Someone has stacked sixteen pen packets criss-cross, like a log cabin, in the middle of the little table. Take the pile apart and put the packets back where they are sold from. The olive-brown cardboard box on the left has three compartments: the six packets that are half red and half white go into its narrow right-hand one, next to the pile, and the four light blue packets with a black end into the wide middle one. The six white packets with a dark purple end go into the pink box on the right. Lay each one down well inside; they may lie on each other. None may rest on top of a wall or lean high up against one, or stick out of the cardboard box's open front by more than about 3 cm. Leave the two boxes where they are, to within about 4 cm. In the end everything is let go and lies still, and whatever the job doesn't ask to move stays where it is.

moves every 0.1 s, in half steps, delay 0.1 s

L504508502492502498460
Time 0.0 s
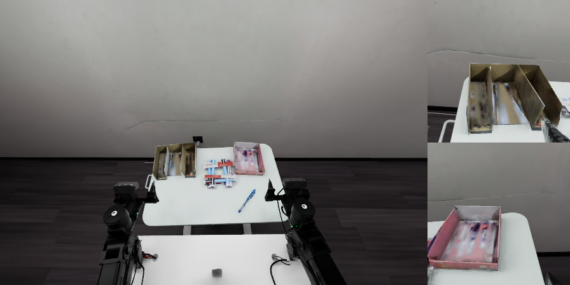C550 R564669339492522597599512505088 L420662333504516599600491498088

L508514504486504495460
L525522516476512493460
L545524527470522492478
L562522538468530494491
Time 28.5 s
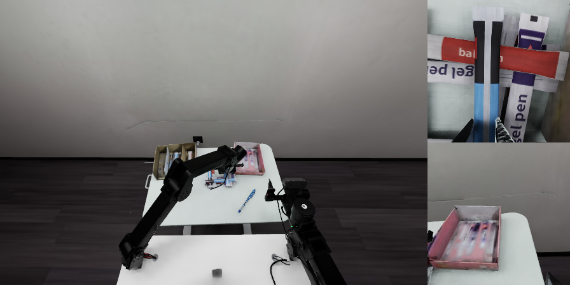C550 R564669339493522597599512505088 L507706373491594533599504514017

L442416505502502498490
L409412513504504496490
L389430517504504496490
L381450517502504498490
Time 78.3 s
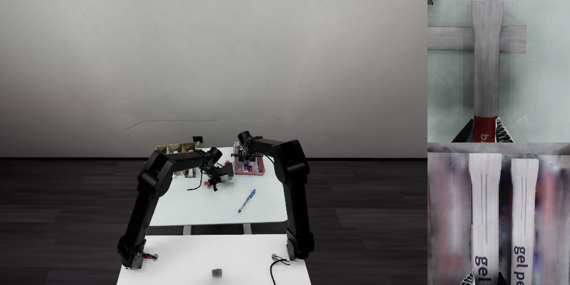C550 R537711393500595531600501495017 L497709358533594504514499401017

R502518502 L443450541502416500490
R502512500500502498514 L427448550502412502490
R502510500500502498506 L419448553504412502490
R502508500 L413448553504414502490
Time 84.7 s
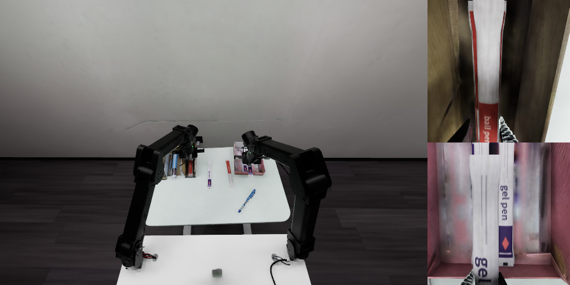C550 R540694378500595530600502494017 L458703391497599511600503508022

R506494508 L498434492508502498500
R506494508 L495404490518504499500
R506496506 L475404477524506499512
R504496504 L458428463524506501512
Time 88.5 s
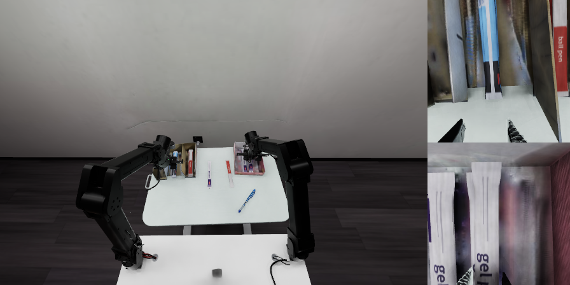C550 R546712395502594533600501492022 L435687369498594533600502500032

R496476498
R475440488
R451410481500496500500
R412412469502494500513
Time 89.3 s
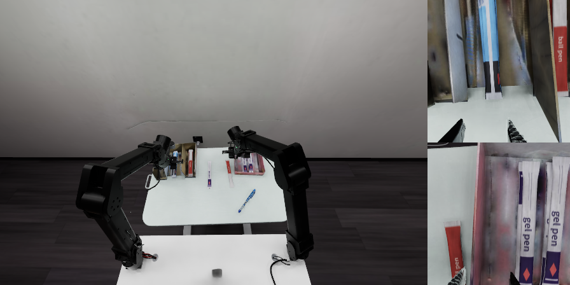C550 R519694385499594533600501499034 L435687369498594533600502500032

R379524451498500498500
R385544451
R386552455498500498500
R404562466
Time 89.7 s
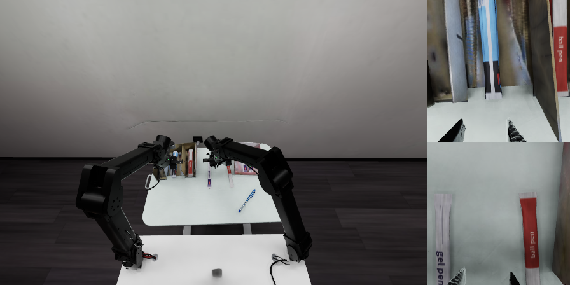C550 R498699377499595532600501502034 L435687369498594533600502500032

R419570475
R457564489
R488556501
R502534506
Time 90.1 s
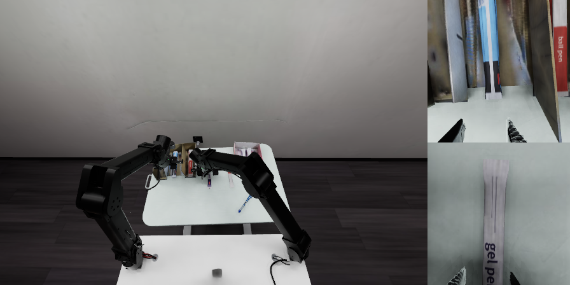C550 R484711372499595531600501503034 L435687369498594533600502500032

R504524506
R504512504
R504506502
R504504500
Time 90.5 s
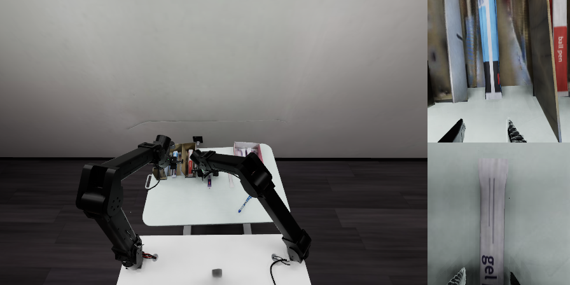C550 R485715373499595532600501502034 L435687369498594533600502500032

R504504500
R504504500
R504504500
R504504500
R502504500
hold
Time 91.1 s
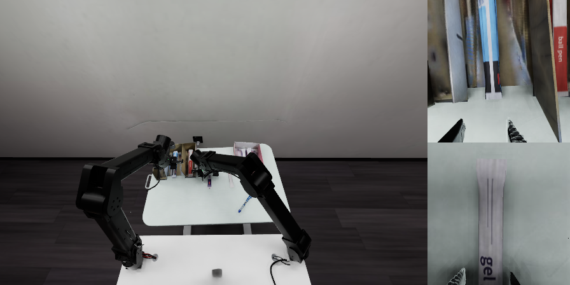C550 R485715373499595532600500501034 L435687369498594533600502500032

hold
hold
hold
R504500500500500500476
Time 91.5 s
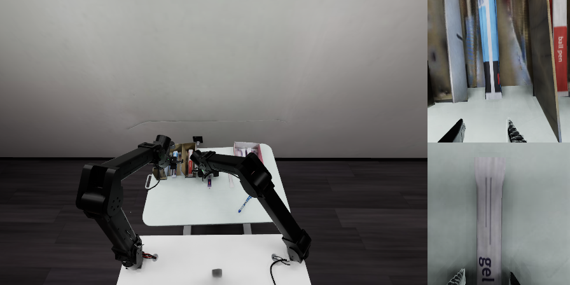C550 R485715373500595532600500501034 L435687369498594533600502500032

R506500500500500500476
R504500500502500500485
R504500496500498500493
R504500498500498498493
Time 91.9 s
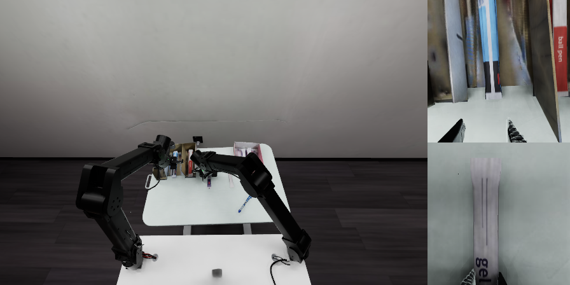C550 R485716373499594533600501501017 L435687369498594533600502500032

R504500498500500498493
R510486499
R518472499
R558452503
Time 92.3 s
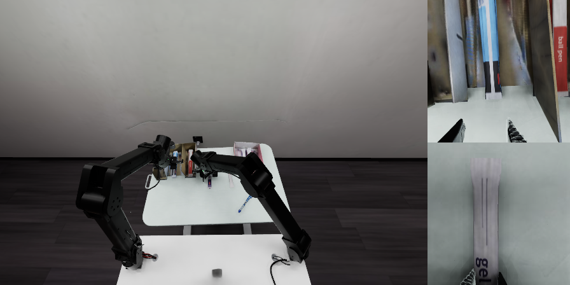C550 R486715373500595532600500501017 L435687369498594533600502500032

R591436513502502502490
R615426523502504504490
R617424523502504504490
R617428517
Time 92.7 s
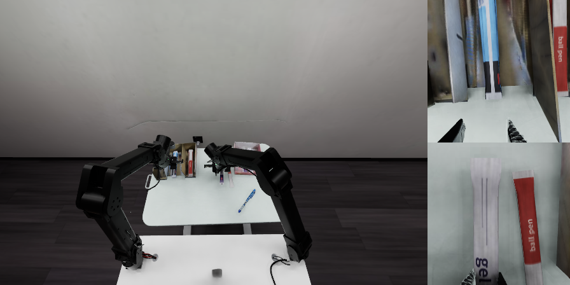C550 R506704375502595532600499496017 L435687369498594533600502500033

R619434515500500504490
R621452513
R623466515500500502490
R586494509
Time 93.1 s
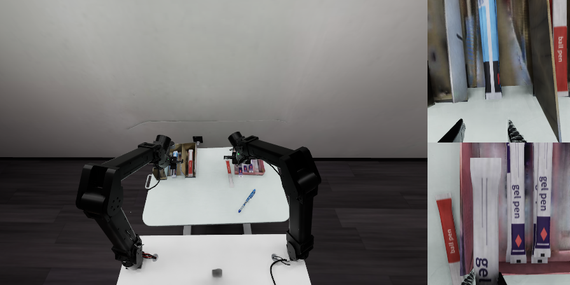C550 R531693378503595532600500493017 L435687369498594533600502500033

R548510507
R508510504502494504490
R496500506502496504490
R492494508504498504490
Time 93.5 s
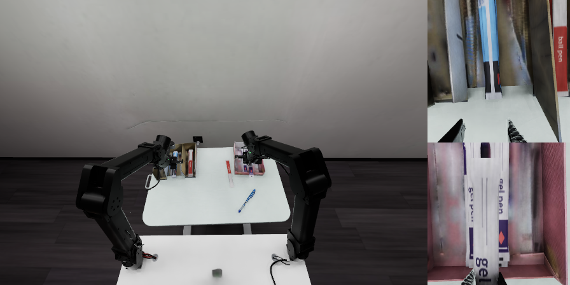C550 R541694379503595531600499492017 L435687369498594533600502500033

R492496506502498504490
R492494506
R492496504
R494496504
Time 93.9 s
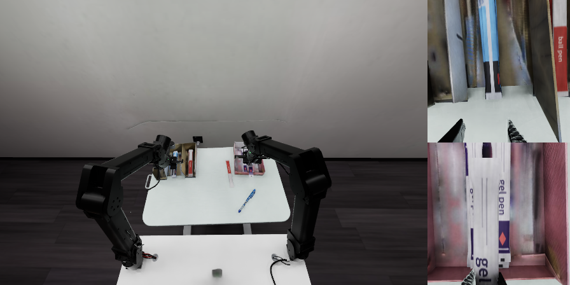C550 R541694379502595531600500493017 L435687369498594533600502500033

R496496504
R498498502
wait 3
R497498512
R497496524
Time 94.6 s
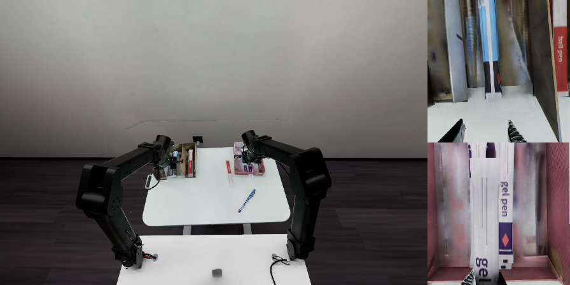C550 R540693380501595532600501493017 L435687369498594533600502500033

R491500552
R490510568
R491540558
R494568538
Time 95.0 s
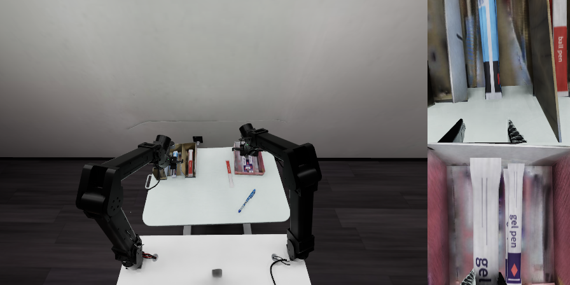C550 R537693391501594534600502493017 L435687369498594533600502500033

R497584516
R500582508
R502560504
R502546502
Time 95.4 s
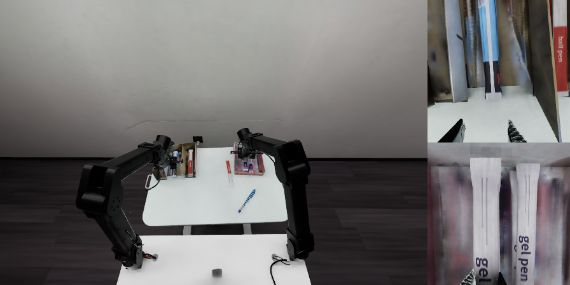C550 R537708394501595532600501494017 L435687369498594533600502500033

R502528500
R502520498
R502516496498502500514
R502514496498502500506
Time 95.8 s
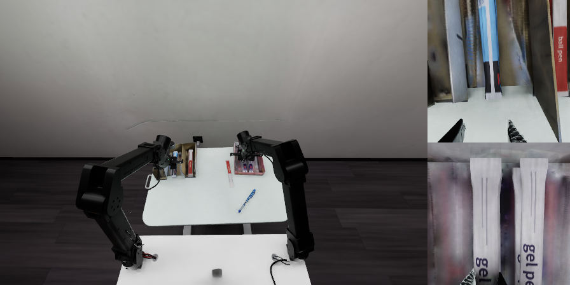C550 R537710395501594533600501494019 L435687369498594533600502500033

R502512494 L512486499
R502510494 L524472499500498500500
R504496494500500500500 L572470500500496500500
R504480494 L610478501500492500500
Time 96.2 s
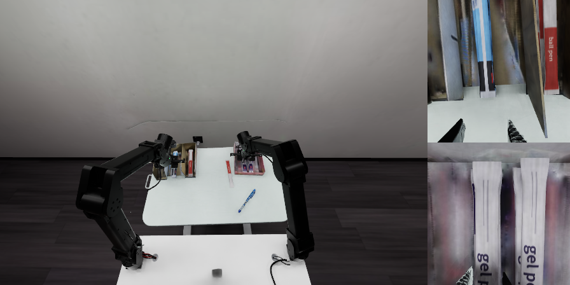C550 R537711394501594533600501494023 L441683369498594535600502500033

R522454473510500499500 L638504496498492500500
R537434454520500499500 L637524494496488502500
R558432433524498497512 L634538496498488504500
R571440424524498497512 L634544498500488502500
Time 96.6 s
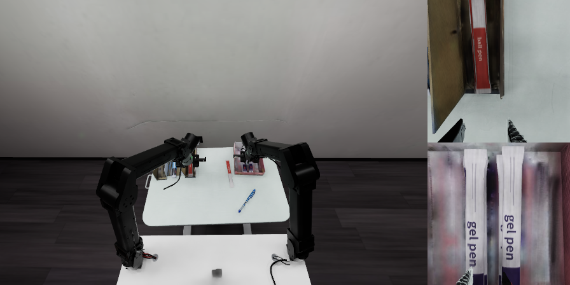C550 R541703387500592539600502494025 L466684369499594534600501501033

R577448416520498497508 L632552500500488502500
R577454414518498497500 L630556500500488504500
R575458412514496499500 L626562499500488504500
R574462408512494499500 L624566497500488504500
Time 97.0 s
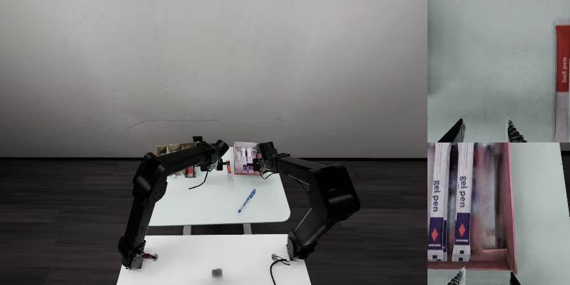C550 R558691368501586550600502495034 L496696369497594534600501506033

R569466412510494501500 L608564498500490504500
R565472416508494500500 L592560497500490504500
R546484437502494498500 L544556499500492504500
R527494455 L506554498500494506500
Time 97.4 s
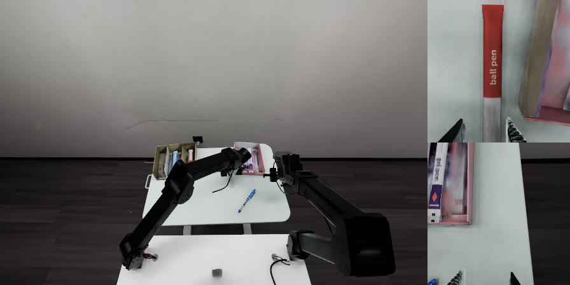C550 R570685354500583556600502496034 L515706369496594533600501509033

R509502477 L492538504502496504500
R503504488 L494524506
R498506496 L496512504
R498504498 L496506504
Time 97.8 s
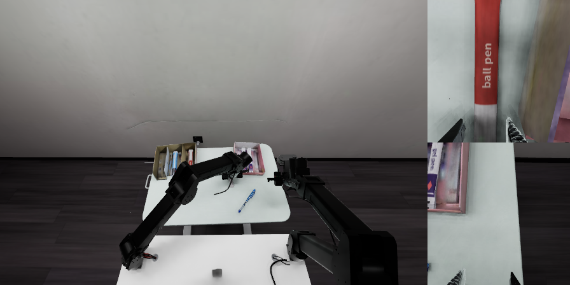C550 R572684350500583556600501498034 L515712369495594533599501511033

R500504498 L494506502
R500504498 L494506502
R500504498 L494506502
L494504502
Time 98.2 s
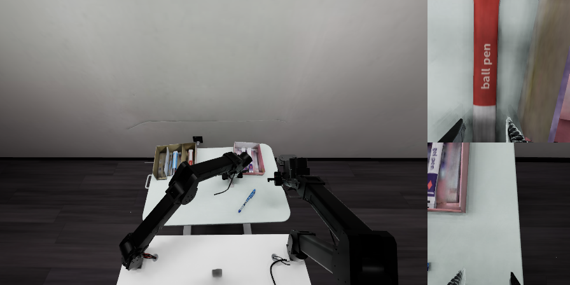C550 R572684350500583556600502498034 L515712369495594533599501511033

L496504502
L498502500
hold
hold
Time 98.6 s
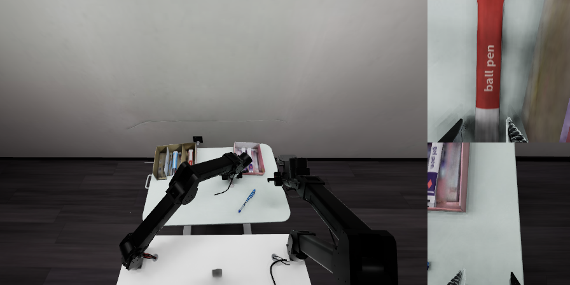C550 R572685350499583556600502498034 L514713369494594534599502511033

hold
L500500500500500502476
L500502500500500502476
L500502498500500500486
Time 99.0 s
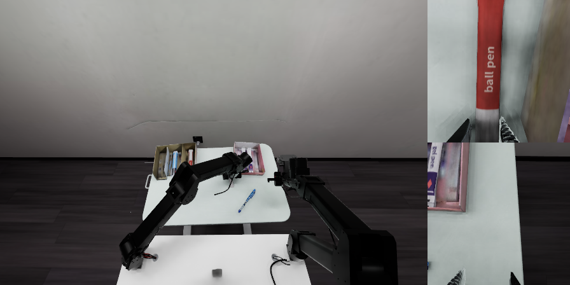C550 R572685350499583555600502498034 L515713369493594534599503512018

L498504498500500500494
L498504498
L498502498
L490486497
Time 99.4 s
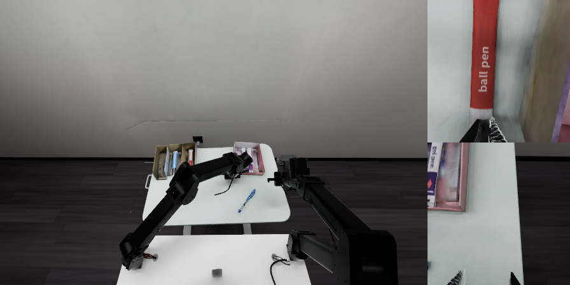C550 R572685350499583555600502498034 L515713369494594535599502512008

L482470497
L441446509498502500500
L409424523
L385418539504504494500
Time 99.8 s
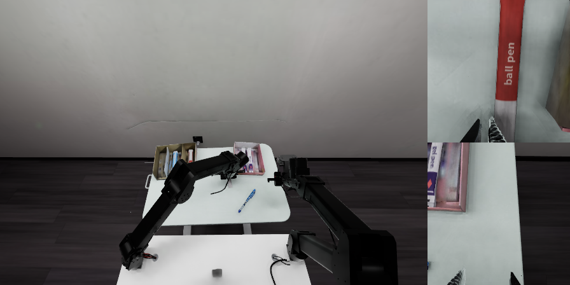C550 R572685350499583555600502498034 L506708368491595531599506511007

L379424545506506494500
L377434541504508496500
L377436541504508496500
L379440541504508496500
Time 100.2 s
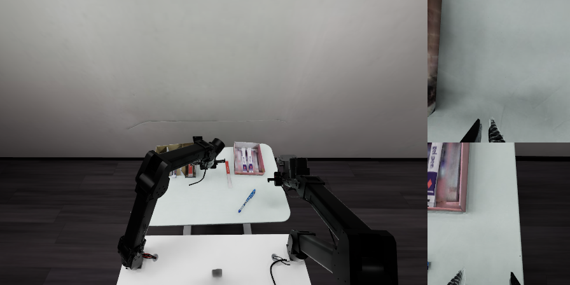C550 R572685350499583555600502498034 L481696375492594532599505511007

L383444541504508496500
L418456531502508496500
L447468521502508496500
L484482507502508496500
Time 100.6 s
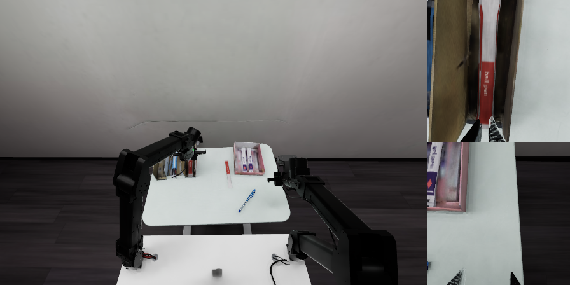C550 R572685350499583555600502498034 L459688381493594532599504510007

L500488504502504498500
L508490504
L508490506
L506490506
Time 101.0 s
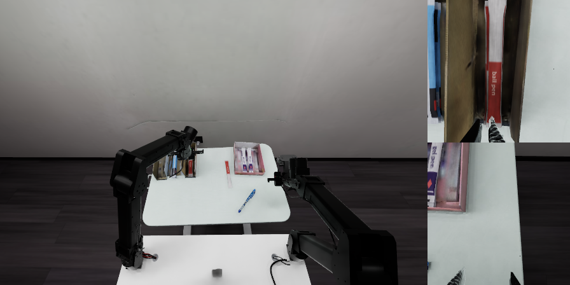C550 R572685350499583555600502498034 L458687381494595532600503508007

L506492506
L506494504
L506494504
L504494504
L502496504
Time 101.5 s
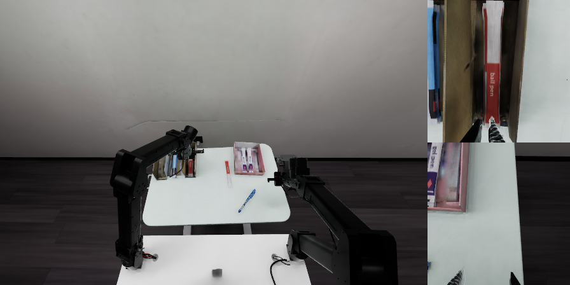C550 R572685350499583555600502498034 L458686382495594532600503508007

hold
hold
hold
L512502497500498498526
L527508492500496500526
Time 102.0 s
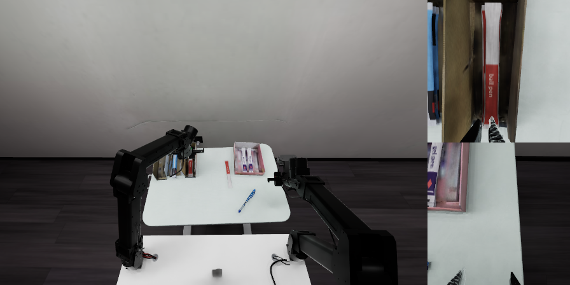C550 R572685350499583555600502498034 L459686382495594533600502508018

L563518482500494500515
L588528473500492502500
L608540466500492502500
L612542465500490502500
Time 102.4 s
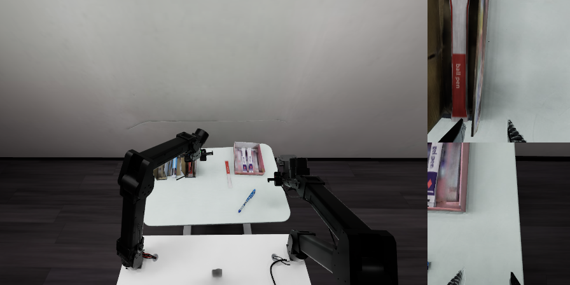C550 R572685350499583555600502498034 L472688379496594534600501509032

L612544465500488502500
L608546464498488504500
L606550466498488504500
L604552466498490506500
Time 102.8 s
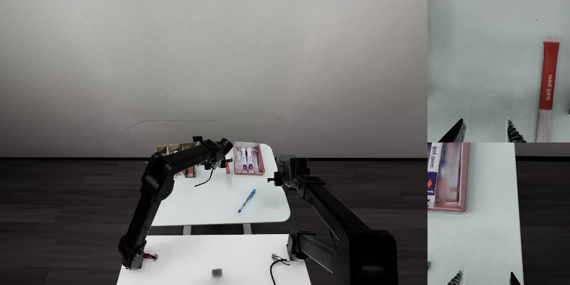C550 R572685350499583555600502498034 L496695373495594534599500513032

L594560473498490506500
L579566481500490506500
L537566490500492506500
L502562496500494506500
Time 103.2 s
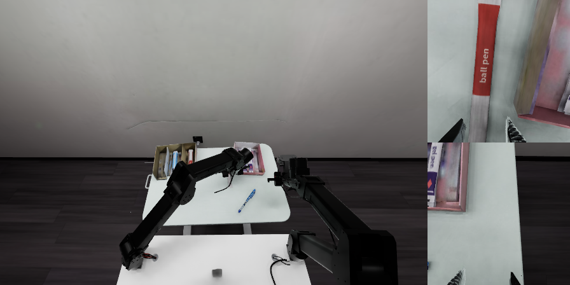C550 R572685350499583555600502498034 L516708368494594533599501516032

L488540503500496504500
L490528505
L492518500
L492514498
